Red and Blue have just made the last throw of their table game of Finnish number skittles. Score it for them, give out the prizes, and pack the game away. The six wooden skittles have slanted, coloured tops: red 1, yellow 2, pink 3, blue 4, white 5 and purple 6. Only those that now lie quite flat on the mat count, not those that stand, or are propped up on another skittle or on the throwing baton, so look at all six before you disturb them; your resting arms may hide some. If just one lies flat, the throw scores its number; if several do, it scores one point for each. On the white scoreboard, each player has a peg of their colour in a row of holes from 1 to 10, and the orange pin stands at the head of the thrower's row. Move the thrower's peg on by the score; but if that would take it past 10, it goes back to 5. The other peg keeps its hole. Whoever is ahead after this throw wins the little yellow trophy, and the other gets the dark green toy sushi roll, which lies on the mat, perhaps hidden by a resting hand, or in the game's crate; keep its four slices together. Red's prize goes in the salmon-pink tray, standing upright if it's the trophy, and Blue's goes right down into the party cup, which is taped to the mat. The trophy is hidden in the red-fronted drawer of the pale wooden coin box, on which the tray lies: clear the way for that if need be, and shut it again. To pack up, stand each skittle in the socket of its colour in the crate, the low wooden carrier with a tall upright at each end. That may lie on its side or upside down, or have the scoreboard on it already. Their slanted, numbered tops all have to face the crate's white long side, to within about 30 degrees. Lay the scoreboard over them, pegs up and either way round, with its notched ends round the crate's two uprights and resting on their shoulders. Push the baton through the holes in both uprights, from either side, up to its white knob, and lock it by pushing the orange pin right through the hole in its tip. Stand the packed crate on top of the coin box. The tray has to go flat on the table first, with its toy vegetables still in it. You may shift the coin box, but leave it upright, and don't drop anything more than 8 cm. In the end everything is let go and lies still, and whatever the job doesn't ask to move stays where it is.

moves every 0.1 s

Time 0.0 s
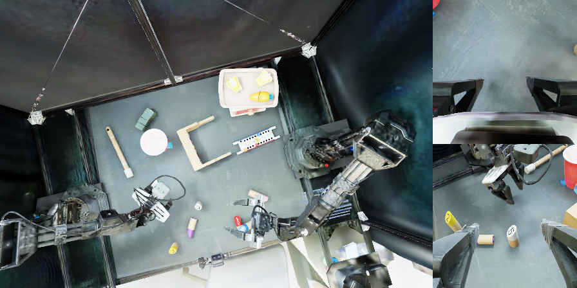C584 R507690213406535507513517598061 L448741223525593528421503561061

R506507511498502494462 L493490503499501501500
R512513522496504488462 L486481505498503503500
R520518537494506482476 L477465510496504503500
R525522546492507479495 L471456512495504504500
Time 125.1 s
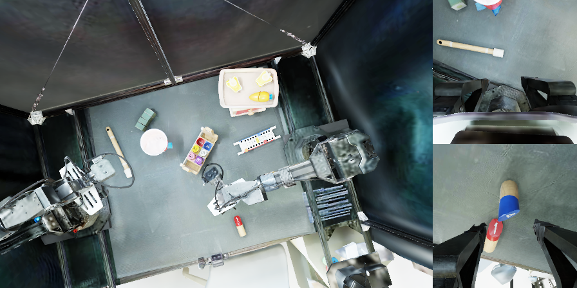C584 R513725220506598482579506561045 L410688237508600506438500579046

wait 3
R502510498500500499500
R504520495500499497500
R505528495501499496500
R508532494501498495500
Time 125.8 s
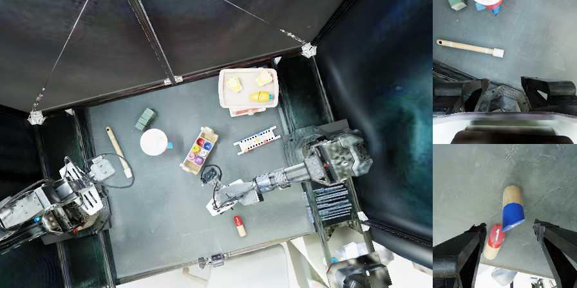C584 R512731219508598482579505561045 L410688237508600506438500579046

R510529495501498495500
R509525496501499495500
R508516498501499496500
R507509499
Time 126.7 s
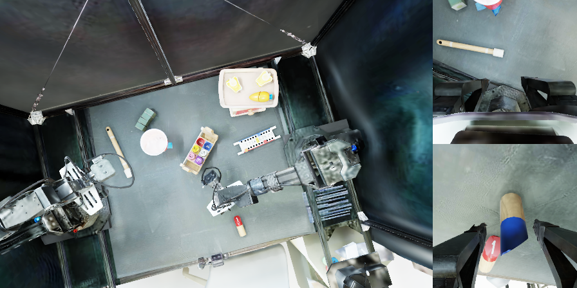C584 R514739218513598483578501562045 L410688237508600506438500579046

R504501500
hold
hold
hold
hold
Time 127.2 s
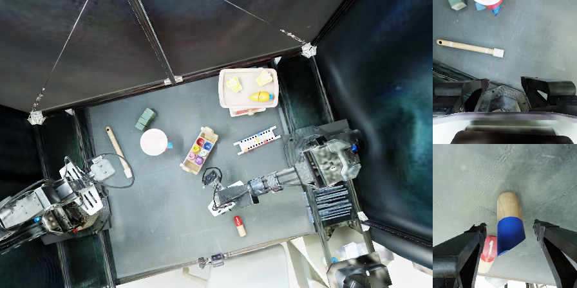C584 R515739218513598484578500562045 L410688237508600506438500579046

R500499500500501500460
R499500501500501500460
R500499500500500500468
R499500500500500500475
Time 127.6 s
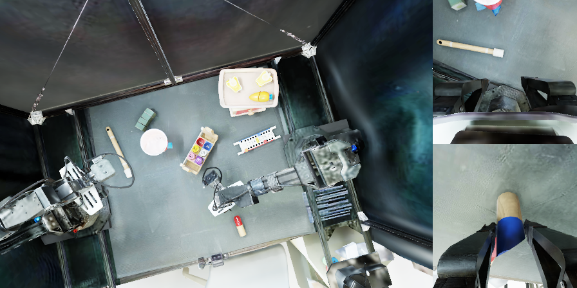C584 R515739218513598484578500562025 L410688237508600506438500579046

R499500501500500500475
R499499500500500500475
R500487500
R499475500
R497467500500496501490
R495464500500491503490
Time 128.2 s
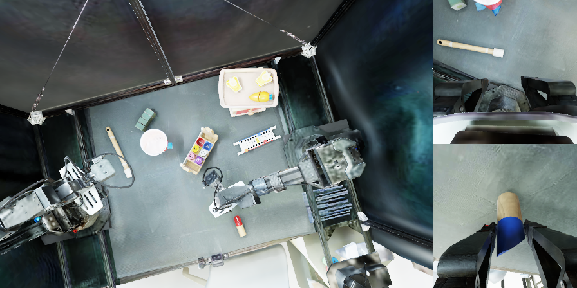C584 R516733218516598485577498564025 L410688237508600506438500579046

R492468507500480503490
R490473513500470502490
R486477521501463502490
R483479528501461502490
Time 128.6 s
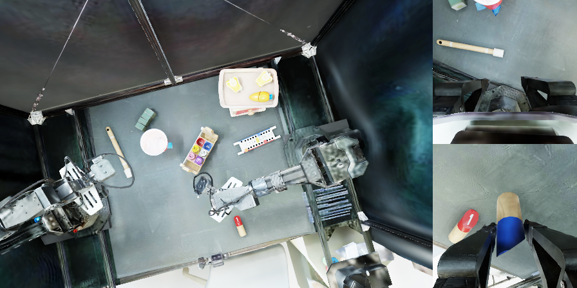C584 R514724222518598491546499589025 L410688237508600506438500579046

R481483533502461501490
R481485535502461501490
R481486535502461501490
R480487536502461501490
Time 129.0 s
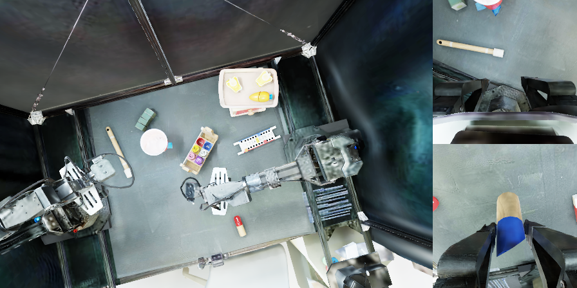C584 R509720234520598502496498600025 L410688237508600506438500579046

R480488537502461501490
R480489538502461502490
R479490538502461502490
R479490538502460502490
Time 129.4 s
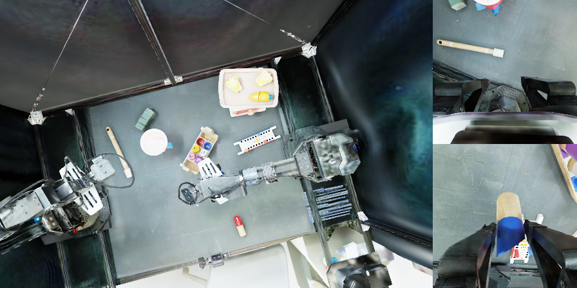C584 R504717246515598513447497585025 L410688237508600506438500579046

R479489537502460502490
R479489537502461503490
R480488537501461503490
R481489536501461503490
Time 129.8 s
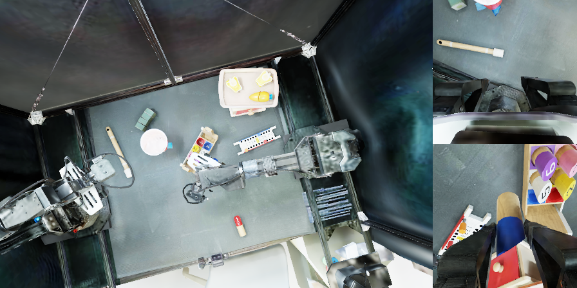C584 R497715258506598520412496546025 L410688237508600506438500579046

R484493536502461503490
R485495534502461503490
R486498530502461503490
R488501528502462502490
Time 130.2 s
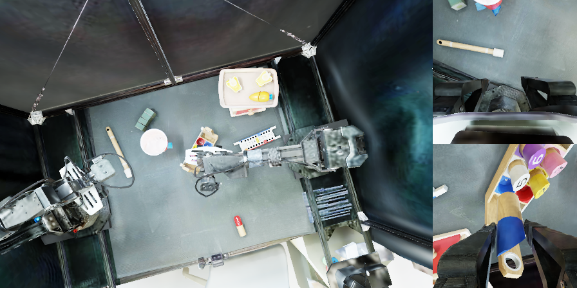C584 R492715268494598521400494497025 L410688237508600506438500579046

R492508520501471501490
R495515514501479500490
R498523507500489498490
R499529504500496496490
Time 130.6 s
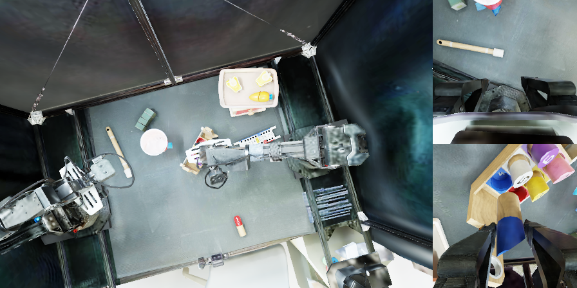C584 R490720272489597519404495472025 L410688237508600506438500579046

R500530503500500495490
R501527502500501495490
R501517503500501497490
R501509503
